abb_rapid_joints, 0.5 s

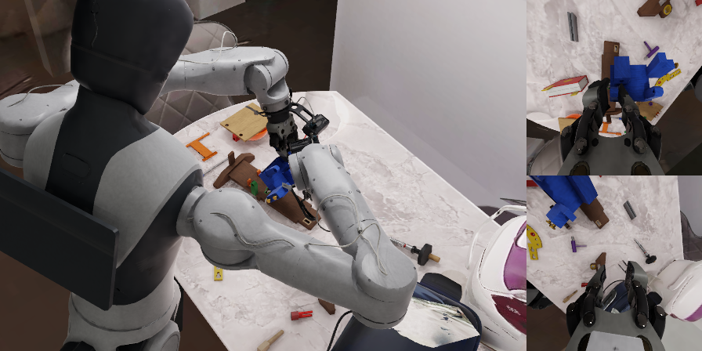R joints 20 -2 -15 -138 -20 13 65, 360 -280 250, 49 9 -86, 61 -75 27, 36. L joints -2 -96 -2 -45 6 -44 -67, 469 -120 209, -8 -34 -94, -100 8 6, 13. Camera -613 -669 1398, 60 35 -72, 50 -87 0
T_ROB_R: MoveAbsJ [19.7,-1.8,-15.2,-138.4,-20.0,12.5,65.2], vmax, fine, tool0;
T_ROB_R: g_MoveTo 36.0;
T_ROB_L: MoveAbsJ [-2.2,-96.3,-2.2,-45.2,6.0,-44.2,-67.0], vmax, fine, tool0;
T_ROB_L: g_MoveTo 12.8;

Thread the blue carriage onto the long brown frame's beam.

T_ROB_R: MoveAbsJ [17.2,8.3,-17.1,-140.6,-36.6,-10.2,55.6], vmax, fine, tool0;
T_ROB_R: g_MoveTo 35.6;
T_ROB_L: MoveAbsJ [-3.1,-96.2,-0.5,-45.3,5.1,-44.0,-66.3], vmax, fine, tool0;
T_ROB_L: g_MoveTo 0.0;
